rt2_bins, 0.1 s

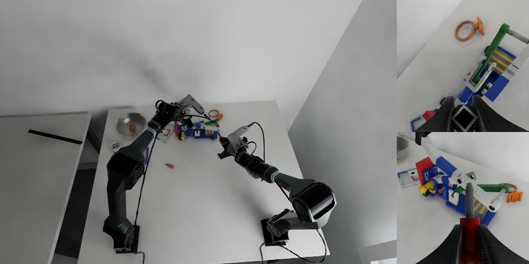R 346 -119 170, 77 43 -46, 52 -85 8, 18. L 470 42 207, 54 -32 -78, -73 -65 -23, 20. Camera -187 15 1029, 57 -2 -82, -4 -100 -1

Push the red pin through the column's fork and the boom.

0 128 128 128 128 128 128 255 130 128 128 128 128 128 255
